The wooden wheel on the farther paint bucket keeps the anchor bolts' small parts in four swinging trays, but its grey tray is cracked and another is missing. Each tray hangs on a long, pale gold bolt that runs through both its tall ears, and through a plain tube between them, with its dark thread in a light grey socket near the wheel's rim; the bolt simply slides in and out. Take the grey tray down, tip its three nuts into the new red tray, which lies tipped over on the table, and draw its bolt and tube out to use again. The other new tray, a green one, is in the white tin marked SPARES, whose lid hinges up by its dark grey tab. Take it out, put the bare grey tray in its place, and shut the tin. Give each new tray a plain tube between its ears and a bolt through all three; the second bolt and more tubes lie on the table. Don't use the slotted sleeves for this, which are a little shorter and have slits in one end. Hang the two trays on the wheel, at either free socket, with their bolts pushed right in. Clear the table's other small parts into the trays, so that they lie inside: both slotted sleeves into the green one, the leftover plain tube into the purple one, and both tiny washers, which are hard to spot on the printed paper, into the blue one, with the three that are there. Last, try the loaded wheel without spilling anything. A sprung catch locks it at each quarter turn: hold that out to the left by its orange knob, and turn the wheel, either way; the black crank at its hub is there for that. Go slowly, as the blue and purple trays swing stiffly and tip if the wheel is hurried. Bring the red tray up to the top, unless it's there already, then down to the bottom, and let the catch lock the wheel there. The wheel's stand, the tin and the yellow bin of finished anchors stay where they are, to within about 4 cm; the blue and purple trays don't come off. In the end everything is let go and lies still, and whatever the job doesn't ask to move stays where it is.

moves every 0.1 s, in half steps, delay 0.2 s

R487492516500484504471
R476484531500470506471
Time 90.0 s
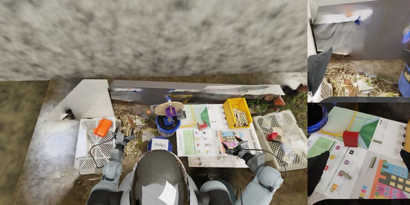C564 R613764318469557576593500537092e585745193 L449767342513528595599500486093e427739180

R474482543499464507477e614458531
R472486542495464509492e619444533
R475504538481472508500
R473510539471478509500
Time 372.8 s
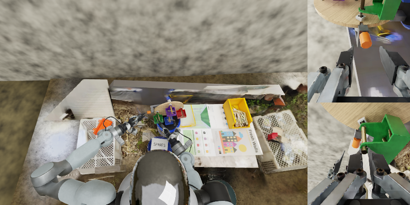C564 R505767349447510584525597504008e569752198 L480765360578515560487599491035e371710253

R498500505
R498500505
R497500508
R497500508
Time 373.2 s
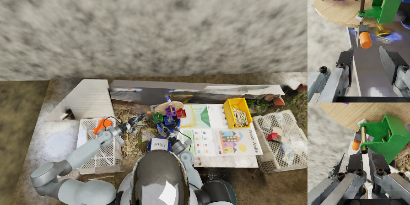C564 R505767350447510584525597504008e568753199 L480765360578515560487599491035e371710253

R497500503
hold
hold
hold
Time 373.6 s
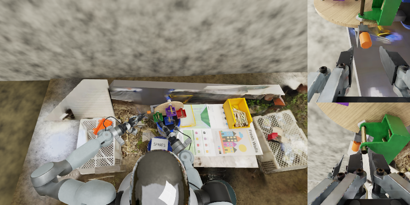C564 R504767351447510584525597504008e568754200 L480765360578515560487599491035e371710253

R499500503501502502514
R499500503500502500513
R500500500500500500510
hold
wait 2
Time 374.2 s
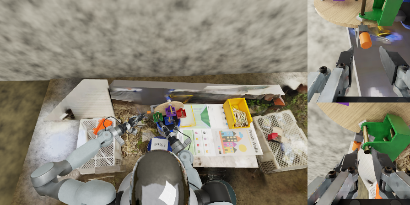C564 R504767351447510584524597504019e568753200 L480765360578515560487599491035e371710253

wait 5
R505500474500500500511
R510500446499500498511
R521502446499500498508
R528500458
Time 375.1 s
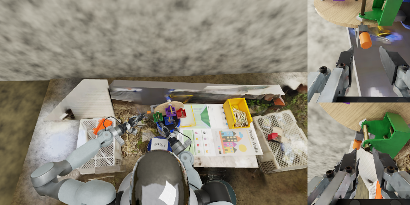C564 R505768346447510584524597504027e569751196 L480765360578515560487599491035e371710253

R547502466499498498500
R559504465498496496500
R563502470500496496500
R561502471498494496500
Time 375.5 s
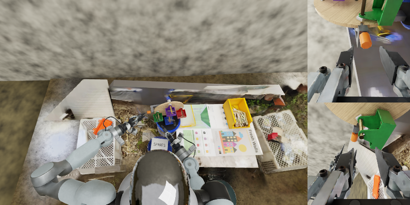C564 R512768339446511584525597504029e574746189 L480765360578515560487599491035e371710253

R558504474498494496500
R552504479
R527504487
R521510498496492495500
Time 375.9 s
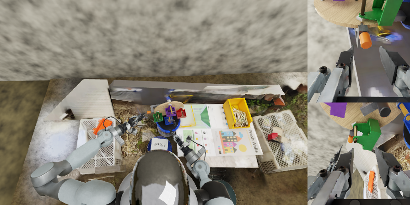C564 R525768333443512581527596505029e584740186 L480765360578515560487599491035e371710253

R522510506495486493500
R524508512498490494500
R515510511498490496500e548496532
R510512513498490494500e554494536
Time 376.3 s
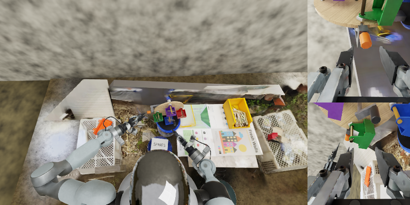C564 R528769333439515577529596504029e590738188 L480765360578515560487599491035e371710253

R510510513498490494500
R506508509498492496500
R506510509498494496500
R506506510498494496500e545488531
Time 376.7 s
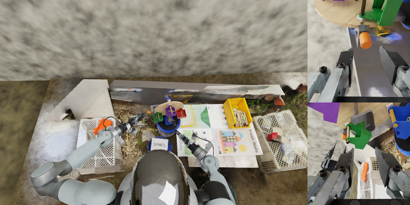C564 R530771335433518572531595505029e599737194 L480765360578515560487599491035e371710253

R508506510498492496500e553482535
R507510506498492494500
R502508504
R499504503
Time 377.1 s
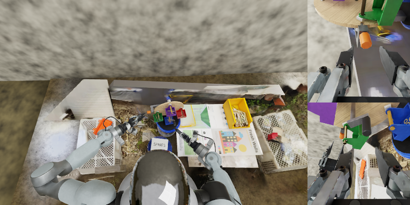C564 R531772337431520569533594506029e605736199 L480765360578515560487599491035e371710253

R498504501
hold
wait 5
R498500516 L512502508
R496500528 L522504517
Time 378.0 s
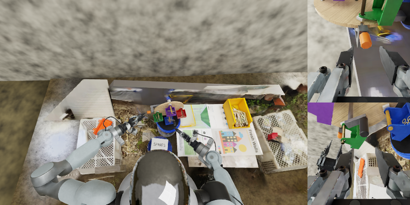C564 R531772337430521569533594505029e606736200 L480765360578515560487599491035e372711254

R497496525 L518504517
R497500519e514500523 L511504515
R497500519e516500524 L510506513
R499502518 L513504512
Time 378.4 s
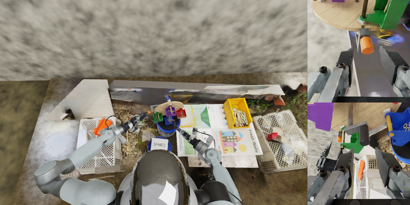C564 R531772342430521569533594505029e606738204 L484766362579515560488599491035e373713256

R499500513 L506504510
R499500509 L504502509
R499500509 L506504509
R498500512 L507502508
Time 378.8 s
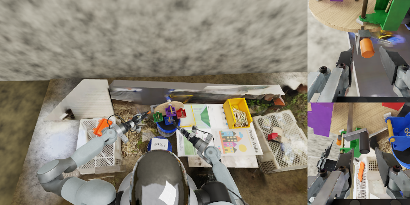C564 R530772344430521569534594505029e608739207 L486766364579515560488599491035e375715257

R498500512 L506504509
R497500510 L506504509
R499500507 L502504506
hold
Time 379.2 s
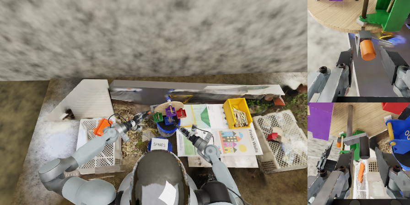C564 R530772347430521569534594505029e607740209 L488767366579515560488599491035e376716258

hold
hold
R500500500499500498480 L498500501499500498473
R500500500499500498480 L500500500499500498473
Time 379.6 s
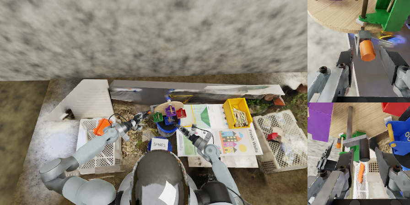C564 R530772347430521569534594505029e607740210 L488767366579515560488599491035e376717259

R497496499500500500484 L500500500500500500479
R500500500500500500495 L500498500500500500489
R502500499 L500498500500500500489
R502500499500500500495 L502498499500500500489
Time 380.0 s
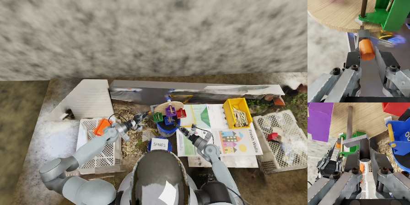C564 R530772347430521569534594505014e607740210 L488767366579515560488599491020e376717259

R502500499500500500504
hold
hold
hold
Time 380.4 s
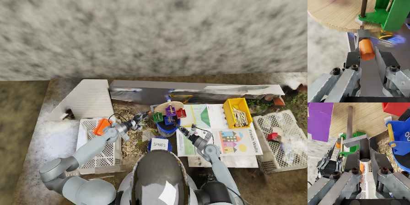C564 R530772347430521569534594505014e607740210 L488767366578515560488599491020e376716258

hold
R499500498 L493500499
L484500498
L479500496
L480500498
R502498499 L488500498
L496500500
R502496499
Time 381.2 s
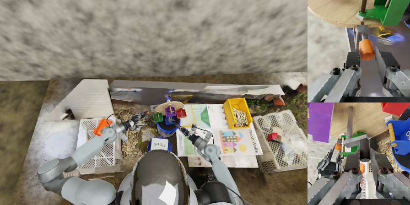C564 R530772347431521569534594505014e607740209 L485767365579515560488599491020e375715258

R502496499
R504496498
R504496498
R502496499
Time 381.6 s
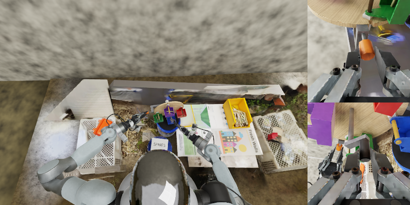C564 R531771347431521569534594505014e607740209 L485767365579515560488599491020e375715258

R502496499
R502496499e515490505
R502494499e515488505
R502496499
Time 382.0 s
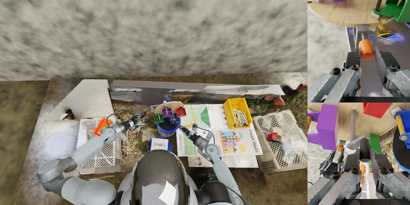C564 R531770347431521569534594505014e608739209 L485767365579515560488599491020e375715257

R502496499
R502496499
R502496499
R502496499
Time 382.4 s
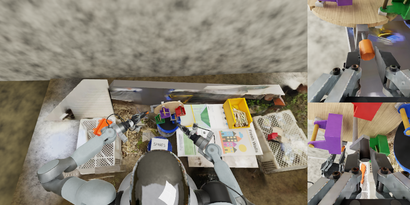C564 R532769348431521569534594505014e610738210 L485767365579515560488599491020e375715257

R502494499
R500494500
R500494500
R500494500e512492504
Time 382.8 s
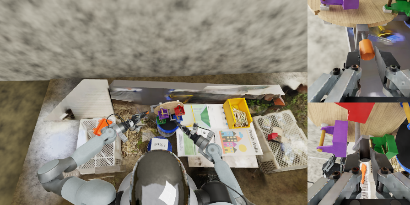C564 R532768348430521569534594505014e610738210 L485767365579515560488599491020e375715257

R499494498e512490504
R499494498
R499494498
R499494498
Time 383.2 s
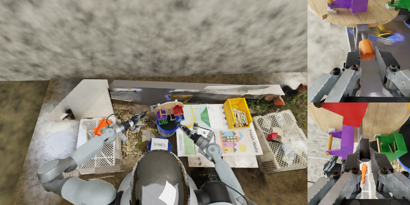C564 R532767347431521569534594505014e612737210 L485767365579515560488599491020e375715257

R499494498
R497494499
R497494499
R497494499
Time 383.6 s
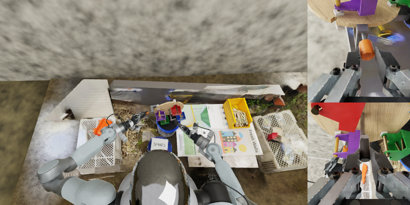C564 R531766347431521569534594505014e612736210 L485767365579515560488599491020e375715257

R497492499
R496492500
R495492498
R495492498
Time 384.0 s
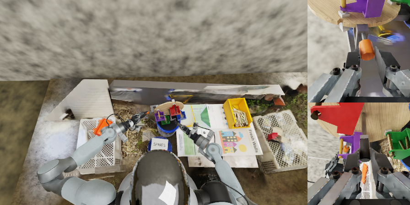C564 R531765347431522569534594505014e612736210 L485767365579515560488599491020e375715257

R495490498
R493490499
R493490499
R493492499
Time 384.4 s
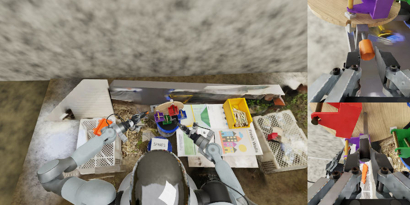C564 R531764347431522569534594505014e612736210 L485767365579515560488599491020e375715257

R495494498
R496494500
R496494500
R496494500
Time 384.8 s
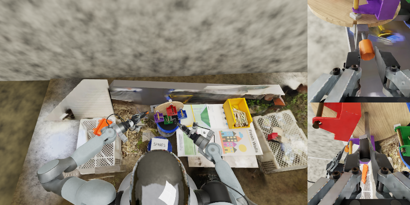C564 R530764347431522569535594505014e612736210 L485767365579515560488599491020e375715257

R496494500
R496494500
R496494500
R496494500
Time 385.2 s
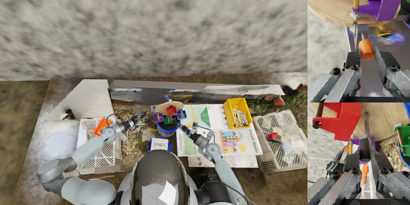C564 R530764347431522569534594505014e612736210 L485767365579515560488599491020e375715257

R496494500
R496494500
R496494500
R496494500
R495494498
R493492499
R490490497
R490490497
R488490498
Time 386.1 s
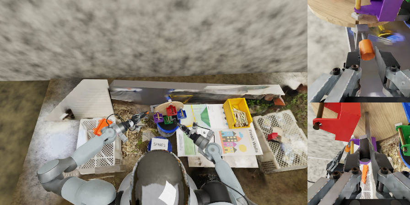C564 R530763347431522569535594505014e612736210 L485767365579515560488599491020e375715257

R488490498
R488490496
R488492496
R486492497
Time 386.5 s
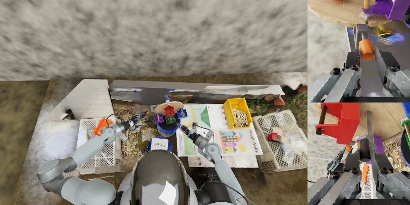C564 R529763347431522569535594505014e612736210 L485767365579515560488599491020e375715257

R486492497
R486494497
R486494497
R486496497
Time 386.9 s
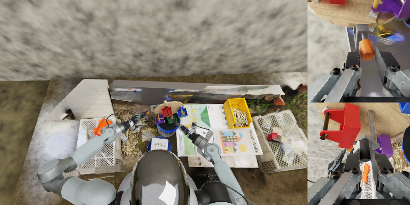C564 R528762347431522569534594505014e611737210 L485767365579515560488599491020e375715257

R486496497
R486498497
R488498498
R488498498
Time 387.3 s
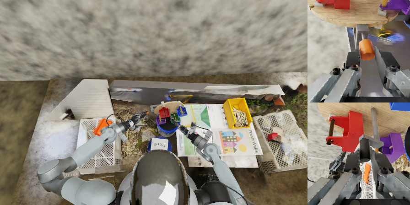C564 R527762347431522569534594505014e611737210 L485767365579515560488599491020e375715257

R488500498
R488500498
R488500498
R488502498
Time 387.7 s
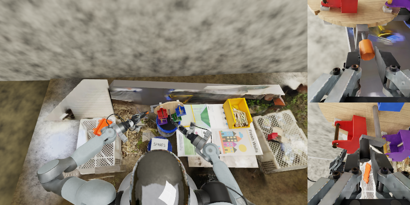C564 R525762346431521569534594505014e610738210 L485767365579515560488599491020e375715257

R488502498e486512497
R490502497e485512495
R491502499
R493502499
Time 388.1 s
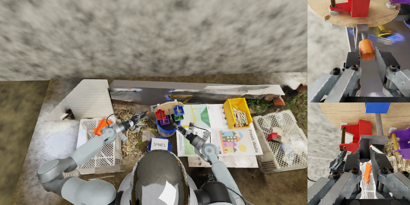C564 R524762346431521569534594505014e609739210 L485767365579515560488599491020e375715257

R490504497
R490504497
R490504497
R490506497
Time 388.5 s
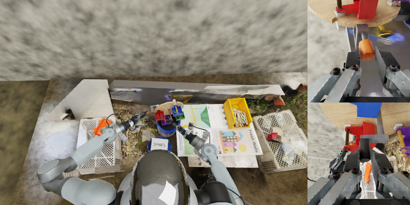C564 R523762346431521569534594505014e608740209 L485767365579515560488599491020e375715257

R490506497
R490506497
R490506497e483512496
R490508497e481512497
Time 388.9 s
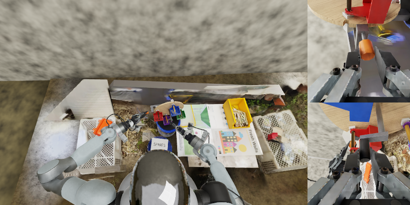C564 R522763346431521569534594505014e607740209 L485767365579515560488599491020e375715257

R493508499
R496504500
R496504500
R496504500
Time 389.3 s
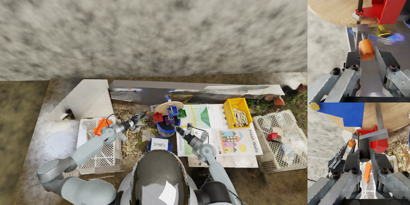C564 R521763346431521569534594505014e605741209 L485767365579515560488599491020e375715257

R497504499
hold
hold
hold
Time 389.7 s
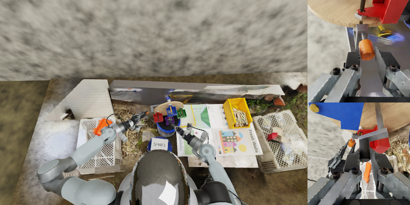C564 R521763346431521569534594505014e605742209 L485767365579515560488599491020e375715257

hold
hold
hold
R497504499
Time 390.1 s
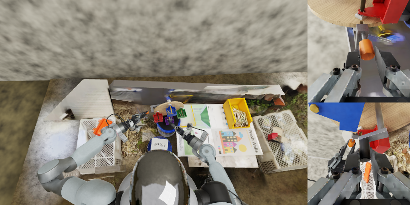C564 R521763346431521569534594505014e605742209 L485767365579515560488599491020e375715257

R496504500
R496506500
R496506500
R497506499
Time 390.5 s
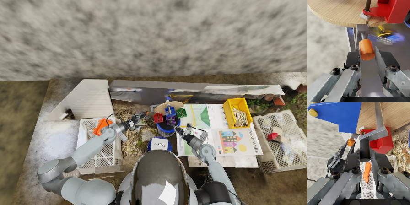C564 R520764346430521569534594505014e605742209 L485767365579515560488599491020e375715257

R497506499
R497506499e487508495
R497506499e485508495
R498506501
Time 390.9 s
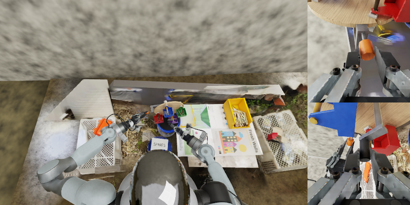C564 R520765345430521569534594505014e604742209 L485767365579515560488599491020e375715257

R498506501
R500506500
R500506500
R500506500
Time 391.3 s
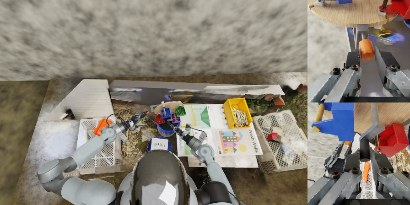C564 R519767345430521569534594505014e602743208 L485767365579515560488599491020e375715257

R500508500
R500508500
R500508500
R500508500
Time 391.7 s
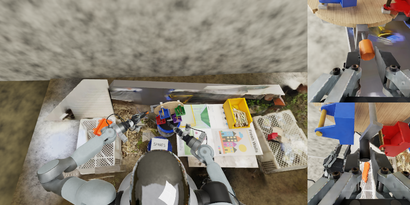C564 R519768345430521569534594505014e602744208 L485767365579515560488599491020e375715257

R502508499e488506496
R503508501e488506496
R503506501
R503506501
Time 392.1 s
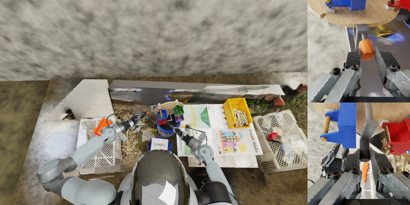C564 R519769345430521569534594505014e601744208 L485767365579515560488599491020e375715257

R503506501
R503508501
R504508500
R504508500
